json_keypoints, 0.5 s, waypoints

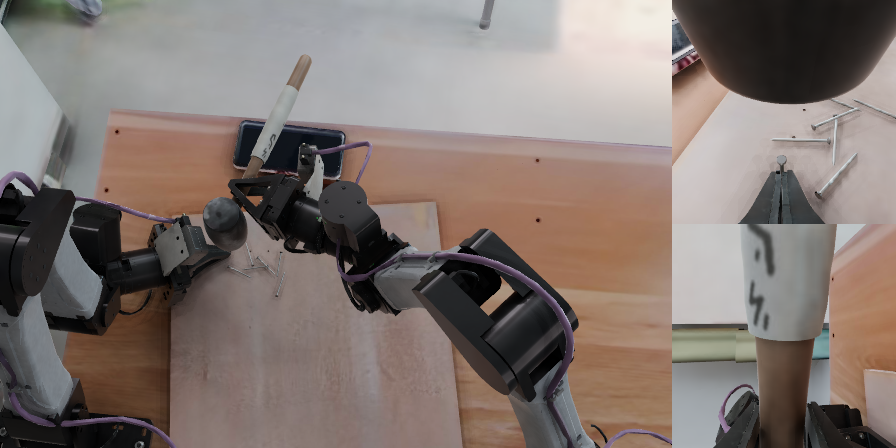R 331 128 127, 38 91 -17, -3 -18 -98, 22. L 272 162 25, 40 -83 -38, -90 -44 2, 0. Camera -41 -34 1064, 34 3 -94, 9 -100 0
{"right": {"points": [284.8, 18.8, 147.5, 331.3, 131.3, 147.0, 330.2, 123.9, 106.1]}, "left": {"points": [224.3, 262.2, 70.3, 262.9, 157.6, 24.8, 281.1, 166.4, 24.4]}}

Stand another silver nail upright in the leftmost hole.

{"right": {"points": [282.9, 12.7, 150.1, 331.1, 121.5, 131.9, 330.1, 116.9, 112.5]}, "left": {"points": [222.7, 261.7, 70.9, 252.5, 153.1, 25.3, 286.8, 169.5, 24.5]}}
